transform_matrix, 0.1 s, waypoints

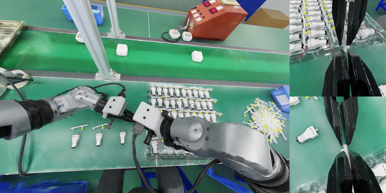R 208 -15 67, 30 54 -79, 89 -46 1, 4. L 217 10 62, -32 -86 -41, -94 34 1, 4. Camera 153 1 377, 44 -8 -89, -5 -100 7
right matrix: 0.357 0.886 0.296 0.208 0.699 -0.463 0.544 -0.015 0.619 0.012 -0.785 0.067; gripper: 0.004
left matrix: -0.136 -0.939 -0.316 0.217 -0.385 0.344 -0.856 0.010 0.913 0.005 -0.409 0.062; gripper: 0.004

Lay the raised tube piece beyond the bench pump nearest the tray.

right matrix: 0.359 0.890 0.281 0.205 0.698 -0.456 0.551 -0.013 0.619 -0.002 -0.785 0.067; gripper: 0.000
left matrix: -0.135 -0.938 -0.320 0.216 -0.390 0.347 -0.853 0.011 0.911 0.010 -0.413 0.059; gripper: 0.000
